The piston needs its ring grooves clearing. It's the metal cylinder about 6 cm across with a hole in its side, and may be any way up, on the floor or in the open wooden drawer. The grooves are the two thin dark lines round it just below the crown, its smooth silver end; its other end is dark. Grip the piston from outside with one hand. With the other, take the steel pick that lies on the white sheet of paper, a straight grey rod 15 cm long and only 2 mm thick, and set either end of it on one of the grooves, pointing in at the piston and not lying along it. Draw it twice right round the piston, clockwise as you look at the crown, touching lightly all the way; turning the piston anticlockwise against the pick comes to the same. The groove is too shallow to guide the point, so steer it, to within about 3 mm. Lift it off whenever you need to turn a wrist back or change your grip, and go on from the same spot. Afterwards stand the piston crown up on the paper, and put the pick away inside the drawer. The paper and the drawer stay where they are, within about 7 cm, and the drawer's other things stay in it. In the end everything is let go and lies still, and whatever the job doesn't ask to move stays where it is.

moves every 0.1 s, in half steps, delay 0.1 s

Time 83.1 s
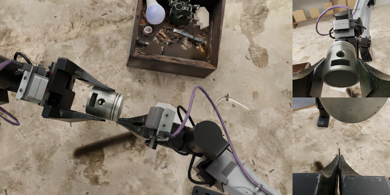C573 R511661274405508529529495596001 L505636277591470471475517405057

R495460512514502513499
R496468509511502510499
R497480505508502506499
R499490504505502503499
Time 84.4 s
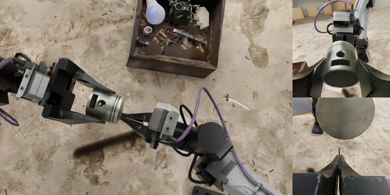C573 R511656276405500531531484594001 L505636276591470471473510404057

R514498525548504484499 L501506487450508516490
R515496527549506482499 L501508487449508519490
R518496531551506481499 L502510485448510521490
R520496532551506481499 L502516485446510524490
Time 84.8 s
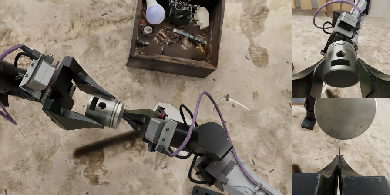C573 R511655278405500532529462588001 L505635274592469475469487406057

R520494532551508481499 L503520487447508525490
R517494529551506481499 L503522489445508526490
R517492527551506481499 L504524491445508528490
R517492527551506481499 L504524491445506528490
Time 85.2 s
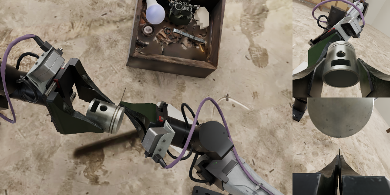C573 R513654282406499533527440575001 L505636272593471478468461414057

R516490525551506481499 L504528491445506528490
R516490523551506481499 L504526491445506528490
R516490523551506481499 L503528495445506528490
R516488523551506481499 L503530495446506530490
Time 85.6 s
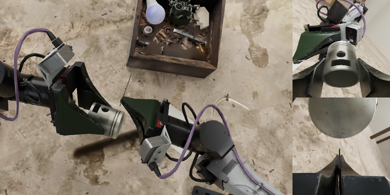C573 R514652284406499534522422559001 L506637270595476482470437428057

R515490521551506479499 L503530495446506530490
R515490519551504479499 L502532493444506530490
R514488517551504479499 L502532493444506530490
R514488517551504479499 L502532493444506530490
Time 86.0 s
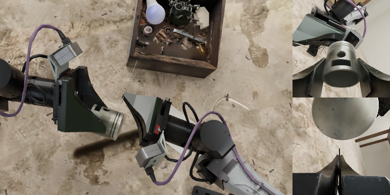C573 R514650285406498534515409538001 L506640270597483485477418447057

R512488514549504480499 L501534496444504532490
R511488512549504480499 L501536496444504532490
R509488510549504480499 L501536496444504532490
R505488505551502479499 L500532500446502530490
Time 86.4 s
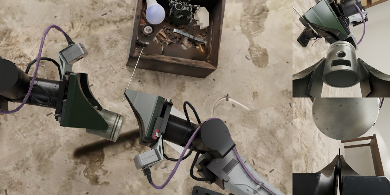C573 R515648286406498534508401515001 L506643270599491487488405471057

R502488501549500480499 L501528504445500528490
R502492501537500485499 L501524504460500522490
R500492498535500485499 L500520508462498520490
R497492495535498485499 L500518510460498520490
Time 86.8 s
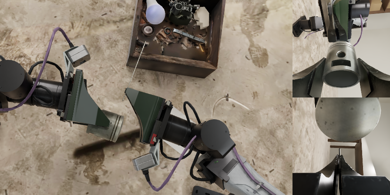C573 R515646286406498534500400494001 L506645270599498488497400493057

R499494494532498488499 L500516508465498517490
R496496493528498489499 L499516511469498516490
R493496487526496489499 L499514515470496513490
R493498489518496491499 L499512515478496512490
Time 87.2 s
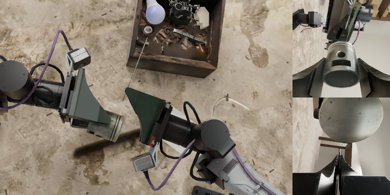C573 R515644286406498534496402481001 L506646271599502488503400507057

R494500491511498495499 L499510511485498508490
R497502495507498496499 L499510506491498506490
R497504497 L499510504495500505490
R500504498 L499510504497500505490
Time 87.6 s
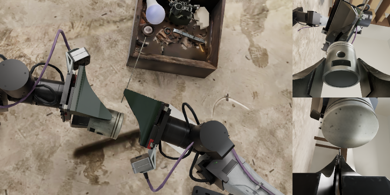C573 R514644285405498533493404474001 L507646272599504489505401515057

R500504498 L499510504
R500504498 L499510502
R500504498 L498508500
R500504498 L498506499
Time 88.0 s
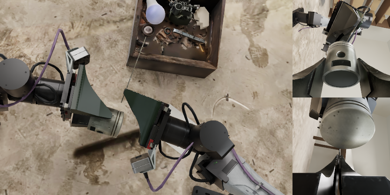C573 R514644285405498533493404472001 L507647273599505490507402516057

R500504498 L498504499
R500506498
R500504498
R500504500
R500504500
R500504500
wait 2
R499504496 L498498500
R494504493498498499499 L497494505501500498490
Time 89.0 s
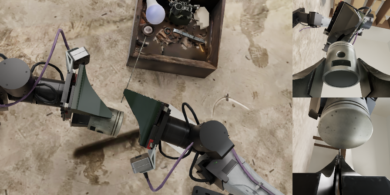C573 R514644285405498533493404472001 L507647273599506490507402516057

R493504489 L498492507503500495490
R491504488498496499499 L498490507505500495490
R493504489 L497488505504502493490
R494504491 L497488505504502493490
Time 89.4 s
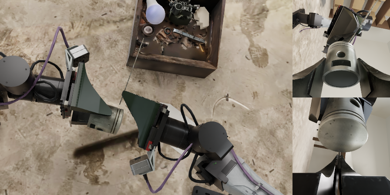C573 R513644284405498531493404472001 L506647274599506490507402517057

R497506495492498502499 L498486500512502491490
R497508497484498504499 L500484498519500487490
R500512498471498507499 L499482496535500483490
R500516500460498512499 L500478498546500478490
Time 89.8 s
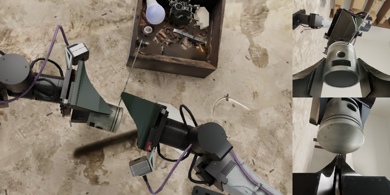C573 R513644283405498531494404473001 L506647275599506490507401515057

R500518500450498514499 L500476498555500474490
R500520498446498515499 L500474498559500473490
R500522498444498516499 L500472498563500472490
R499522496444498516499 L500474498563498472490
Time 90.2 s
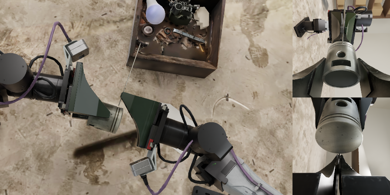C573 R513646284405498531500400494001 L506646275599501490500400492057

R499520494444498516499 L500472498563498470490
R499522494442498516499 L498470500565498470490
R498522492442498516499 L498472499565498470490
R498520492442498516499 L498474499565498472490
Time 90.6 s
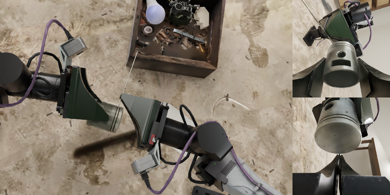C573 R513648283405498531508402518001 L506645275599495489492406466057

R498520490442498516499 L498476499563498472490
R498520490442498516499 L498476499563498472490
R497520488442498516499 L498476499563498472490
R497518488442498516499 L498476499563498472490
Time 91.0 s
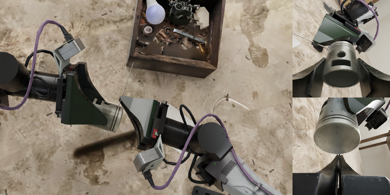C573 R513650283405498532514409539001 L506645275599491487485417446057

R497518486442498516499 L498478499563498472490
R497516486442498516499 L498478499563498472490
R496516484442498516499 L498478499563498472490
R496516484442498516499 L498480499563498472490
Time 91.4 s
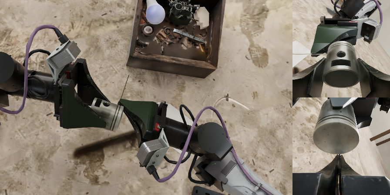C573 R512652282405499532522425563001 L506644274597486483478439424057

R496514483442498516499 L498482499564498474490
R496514483442498516499 L498482499564498474490
R496512483442498516499 L498486500562498475490
R495512481442498516499 L500488502562498475490
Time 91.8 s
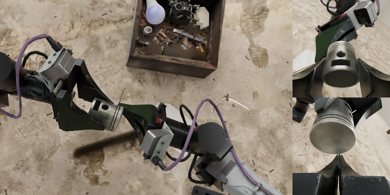C573 R512654280405499532527445579001 L505644274596483477472463412057

R495510481442498516499 L500492502560498477490
R493510479442496516499 L501496504561496479490
R495508479442496516499 L501498504559496479490
R495506479442496516499 L504500507559494479490
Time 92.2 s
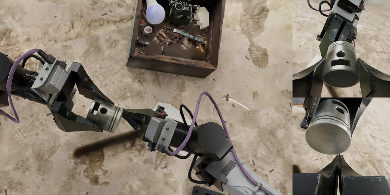C573 R511655278405500532531468590001 L505644273594482470468488406057

R494504477445496518499 L504502507559496479490
R492504477445496518499 L504502507559494479490
R492502475443496518499 L504502509559494479490
R494500475443494518499 L507504513559492479490
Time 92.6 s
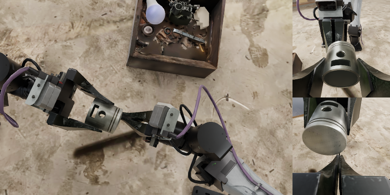C573 R511656277406500533533491594001 L505644272592483464465511407057

R493496473445494518499 L506506509559494479490
R493496473445494518499 L507506511557494482490
R493494473445494518499 L507510511555492482490
R493492473445494520499 L506512509556494484490
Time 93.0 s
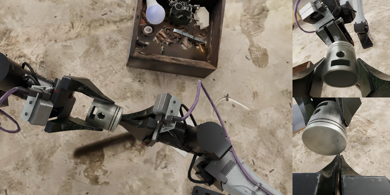C573 R510656275406501534533520592001 L505644272589483459468540414057

R493490473445494520499 L507516511554494485490
R493488473445494520499 L506518507554496487490
R493486473445494520499 L506520507552496487490
R494486475445494520499 L506524507553496489490
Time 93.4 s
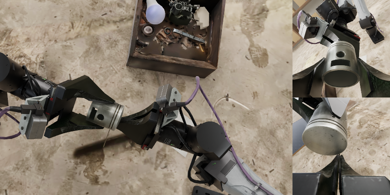C573 R509656272406502533530545584001 L505644273588485455473562426057

R494484477445494520499 L506526507553496489490
R494482477445494520499 L506528507551496491490
R495480479448494521499 L505530505551498491490
R495478481448496521499 L505532505550498492490
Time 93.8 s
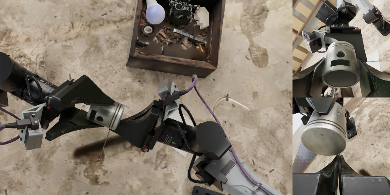C573 R508655270405503532526567570001 L505644273587487452479579442057

R495476481448496521499 L505532503550498492490
R498474482448496521499 L505534503550498492490
R498472482448496521499 L505536503548498494490
R498470484448496523499 L504538501548498494490
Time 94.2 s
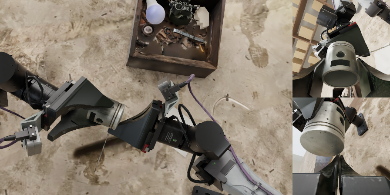C573 R508654269405504531520584550001 L505644273586491449487591461057

R499470486448496523499 L504538501548500494490
R499468486448496523499 L504540499549500496490
R499466488450496523499 L504542499547500497490
R499466488450496523499 L503544497547502497490
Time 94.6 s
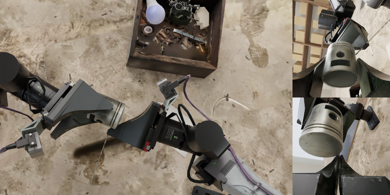C573 R507652268405505531514595527001 L505644274585495448495598482057

R500464490450496525499 L503544497547502497490
R500462492450496525499 L503546497547502499490
R500464492456498523499 L503548497539500501490
R501464494464498521499 L503548497534502504490
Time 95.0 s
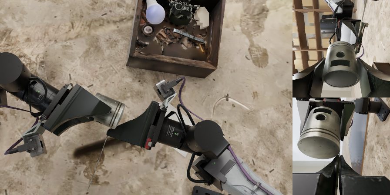C573 R507651267405506530507600503001 L505645273585498447504600503057

R501468494478498518499 L504546501523500509490
R500470490489498513499 L505548505514498513490
R497472486497496511499 L504546509506496515490
R496472483499496511499 L506544515504494516490
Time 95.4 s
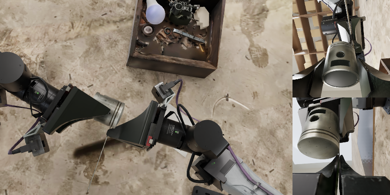C573 R507650266404506529503599490002 L505645274585500448508599513057

R493474481500496510499 L507540519501492514490
R496474483502496510499 L507534521503492512490
R496478483502496508499 L508526523502490508490
R497482486501496506499 L507522521504490507490
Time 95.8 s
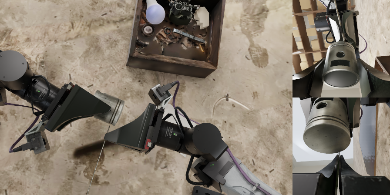C573 R506648264404504526501599490002 L505647276586503449504599513057

R500484490 L506520515503492505490
R501484494 L507520511503494505490
R501484494 L507516511503494503490
R501484494 L507516511503494503490
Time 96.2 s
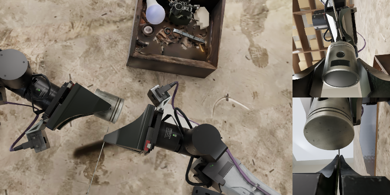C573 R505648263403504526501600490001 L505648277587504450503599513057

R501484494 L507516511503494503490
R501486494 L506516509503494503490
R501488494 L506516507503496503490
R501490496 L505516505
R501492496 L502512501
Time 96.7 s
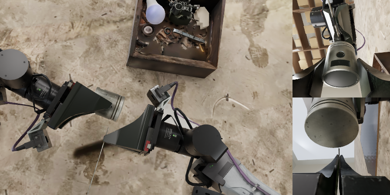C573 R505647263403502525500599490001 L506649278588505452502599514057

R501494498 L500508500
R501494498
R501496498
hold
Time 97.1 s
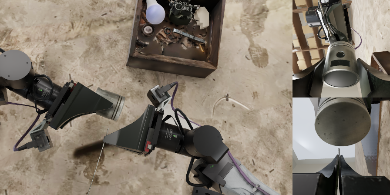C573 R505646263403502525499600490001 L506650278588507453500599514057

hold
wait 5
R500504502506502499499 L500496498494500501490
R500508502513502495499 L501494498488500503490
R501512504527502491499 L501490498477500506490
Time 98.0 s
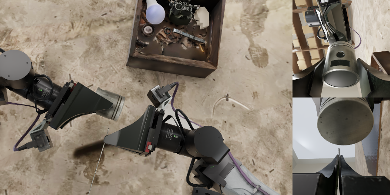C573 R505646263403501525499600491001 L506651278588507453500599514057

R501516506538502489499 L501484498467500506490
R504518507546504487499 L501476496460500506490
R504518509550504486499 L503468495457498502490
R505520513552504485499 L503462495455500501490
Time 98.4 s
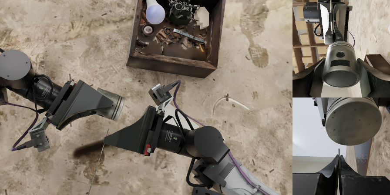C573 R505648263403501525503600507001 L506651278588505453495600501057

R506520515554506485499 L503460495454500499490
R507520519556506484499 L501458496454500499490
R509520520556506484499 L502460493454500499490
R510518522556506484499 L501460496453498501490
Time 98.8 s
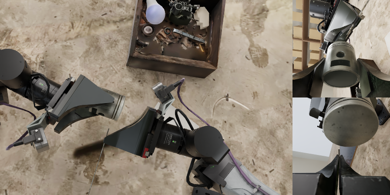C573 R506649263403501525509596527001 L506648278588499453492598483057

R509518520556506484499 L501462496453498501490
R510518522556506484499 L501460494451500502490
R510518524556506484499 L500458492452500499490
R511516526554506485499 L498456492452502497490
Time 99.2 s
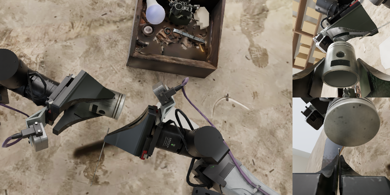C573 R506652264403501526515584553001 L506646278589492456489591461057

R513516528553506483499 L498456490450502498490
R514514532555508482499 L498458490451504500490
R514514532555508482499 L497462488449504500490
R514514532555508482499 L497462488449504502490
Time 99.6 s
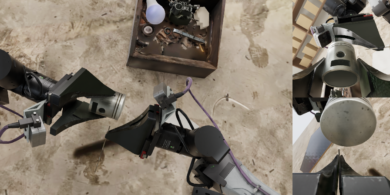C573 R506653266404501527521567571001 L506643278589485458486581442057

R514512534553508483499 L497462488449504502490
R517512535553508483499 L497464488449504502490
R517510537553508483499 L497462488449506500490
R517510537553508483499 L495462489447506501490
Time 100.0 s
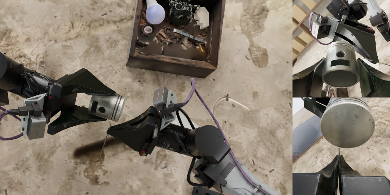C573 R507655268404501528525549584001 L506641277590481460482567428057

R517508537553508483499 L495464489447506503490
R517508535555508482499 L497468488446506505490
R517506535555508482499 L497470486446506505490
R517506537555508482499 L497470488444506506490
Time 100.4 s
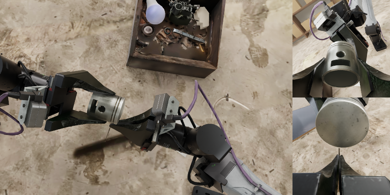C573 R508655271404501529528525592001 L505640276590476463478548415057

R517504537553508483499 L497470488444506506490
R519504536553508483499 L497470488444506506490
R519502536553508481499 L497472488444508506490
R519500536555508480499 L497472488442508506490
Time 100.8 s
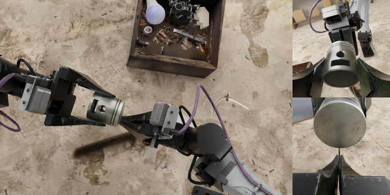C573 R510656275405500530530497595001 L505639274591474468473522406057

R519500536555508480499 L497474488442508508490
R519498535553508481499 L499478488440508508490
R519498535553508481499 L499480488441508510490
R519496535553508481499 L499482488441506510490
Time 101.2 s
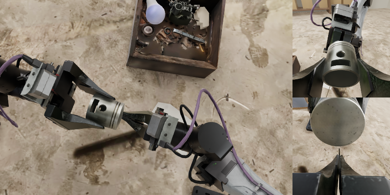C573 R511655278405500531530471591001 L505638274592473472470497405057

R519496535553508481499 L500486490441506512490
R519494535553508481499 L501490489440506515490
R518494533553508481499 L501494489438508517490
R518492533553508481499 L501498489439508519490
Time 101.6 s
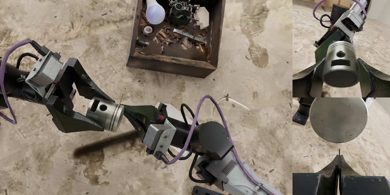C573 R512654280405500532528448581001 L505637273593473477469472409057

R518492531553508481499 L503502489437508522490
R518490531553508481499 L503506489437508522490
R517490529553508481499 L503508489438506524490
R517490529553508481499 L504508491438506524490
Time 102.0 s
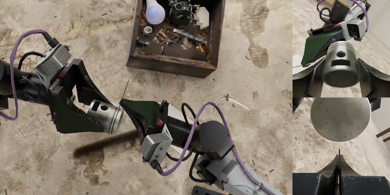C573 R513653283406499533523428565001 L505638272595476480470447421057

R517488527555508480499 L504512491438506525490
R517488527555508480499 L504512493436506526490
R516488525553508481499 L504512491436506526490
R516488525553508481499 L502512491436506526490
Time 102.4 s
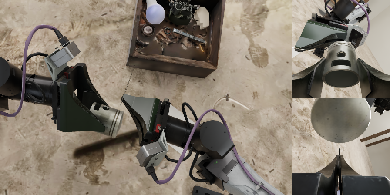C573 R514651284406499533517413546001 L506641271597482484476425438057

R516486523553508481499 L504512491436504526490
R513486518553506481499 L503512495436502526490
R509486512553504481499 L504512501438500524490
R509490510539504484499 L502506501453500518490
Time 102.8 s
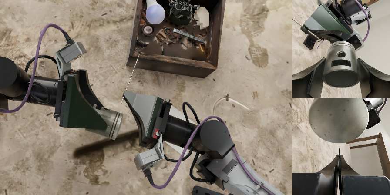C573 R514649285406499533510403523001 L506643271599490486486409460057

R506490507538504487499 L503506503454498515490
R503490503540502486499 L502508508453498518490
R503492503534502488499 L502506508457496517490
R500494502532502488499 L502506510460496514490
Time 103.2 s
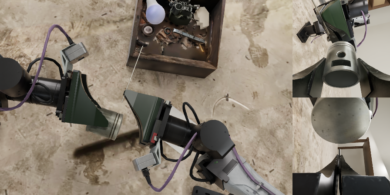C573 R514647286406498533504400506001 L506645271599496487493403478057

R497494497528500489499 L503502514464494511490
R497496497522500490499 L503496512471496507490
R498498499515500494499 L502496508479496505490
R500500502509502496499 L501494504484498502490
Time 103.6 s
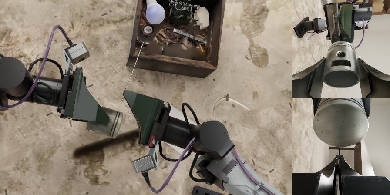C573 R514646285405498532500400494001 L506646272599500489499400491057

L501494504488498501490
L501492504490498500490
R501502504 L501494504492498500490
R501502504 L501494504494498499490
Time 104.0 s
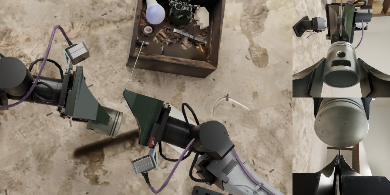C573 R514646285405498532499400491001 L506646273599500489500400494057

R503504503 L500494502
R500504502 L500494502
R500504502 L500496500
R500504502
